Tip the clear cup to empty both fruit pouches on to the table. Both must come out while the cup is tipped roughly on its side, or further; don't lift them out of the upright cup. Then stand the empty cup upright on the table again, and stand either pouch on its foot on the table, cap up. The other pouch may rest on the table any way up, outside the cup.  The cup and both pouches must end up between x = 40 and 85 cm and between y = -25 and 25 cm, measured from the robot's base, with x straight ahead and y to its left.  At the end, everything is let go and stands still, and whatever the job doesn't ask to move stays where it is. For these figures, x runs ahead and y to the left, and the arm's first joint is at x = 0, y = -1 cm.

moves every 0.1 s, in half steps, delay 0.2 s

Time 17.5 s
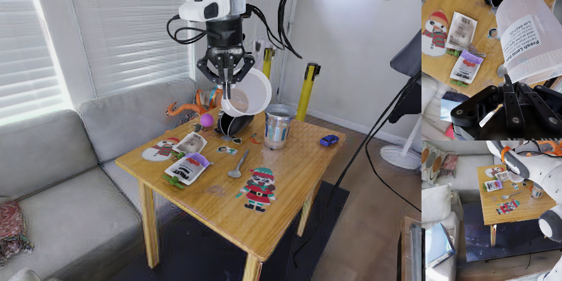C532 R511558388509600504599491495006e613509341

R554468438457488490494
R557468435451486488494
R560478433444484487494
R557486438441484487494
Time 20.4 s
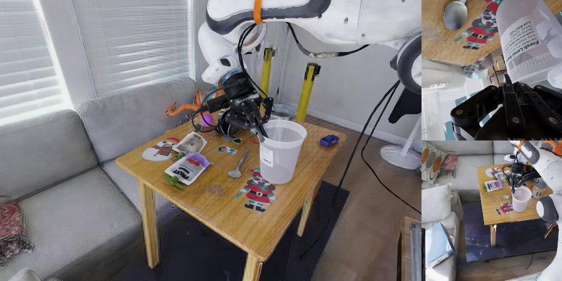C532 R532580374538559429593473527006e601529364

R502494483489494503524
R502494483489494503523
R501492484489494503514
R502488486489494503505
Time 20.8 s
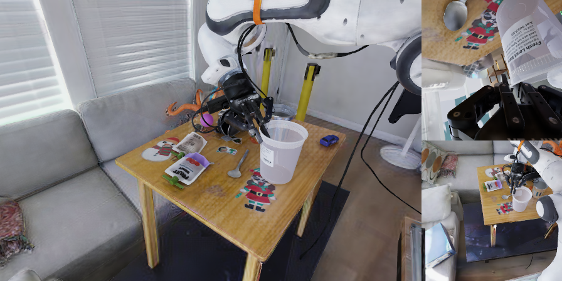C532 R532580374538558428592473527025e601529364

R502486486490496505500
R502484486490496505500
R502484486490496505500
R502484486490496505500
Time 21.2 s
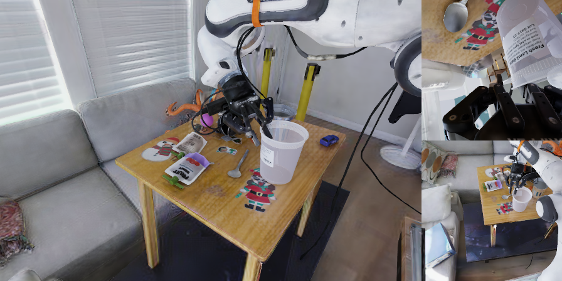C532 R532581374538558428592473527030e600530364

R502484486490496505500
R502484486490496505500
R504484487492496503500
R504488490493496502500
R504492496
R503494497
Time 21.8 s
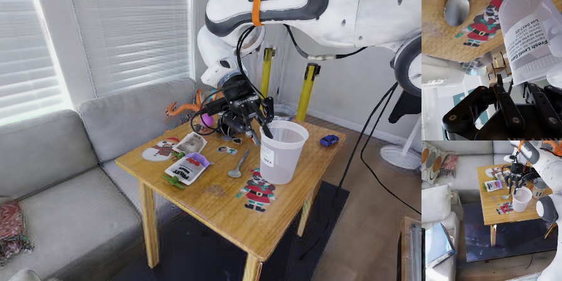C532 R531580373538556427592475529030e600530364

R501496499
R501496499
R501496499
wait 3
R496476504
R492456512501500501500
R484446515510504501500
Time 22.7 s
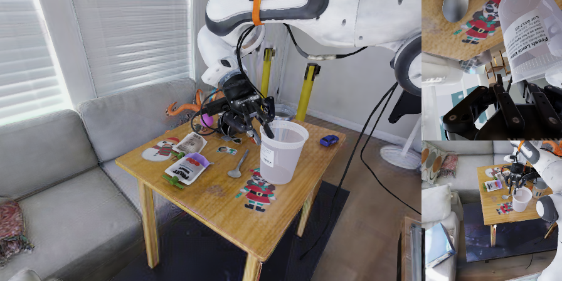C532 R532579372539555427592476531030e600530365

R475446518518508501500
R465462514530514500505
R456474509538516500505
R449494505548518498513
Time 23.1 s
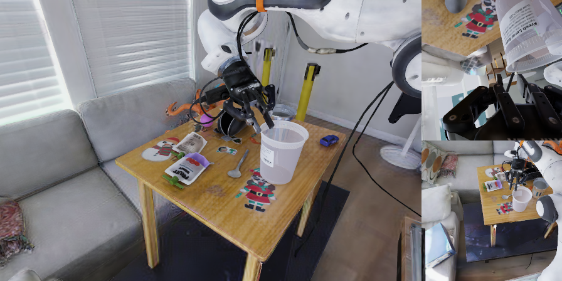C532 R530570374536560429593477528031e600530364

R446506502555520499509
R443514499561522499516
R445516501562524500508
R448522501562524500515
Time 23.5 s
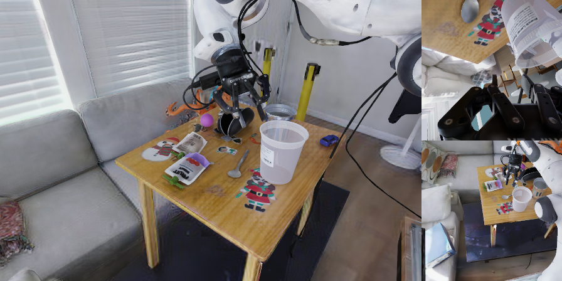C532 R522569375530574440595473515046e599528360

R450526501561524502508
R450530501561524502516
R450534501559524500509
R448536501559524500516
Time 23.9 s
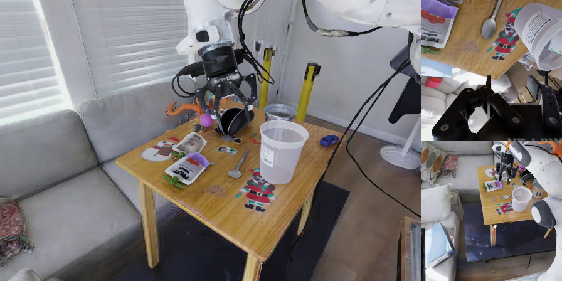C532 R511572374524589461596473498063e599523352

R446538502561526502508
R445540504560524503515
R445540504561524505508
R445538506561524505508
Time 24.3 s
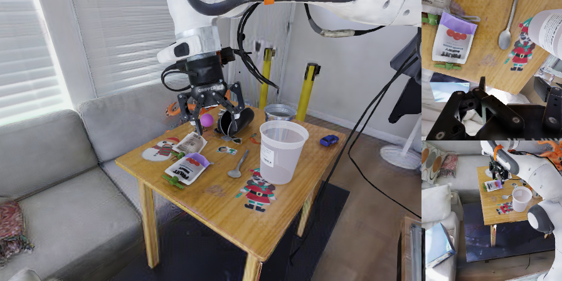C532 R501578372520597484595477481080e598521345

R444538508561524505500
R444538508560524506500
R441542511560522506500
R441544514561522507500
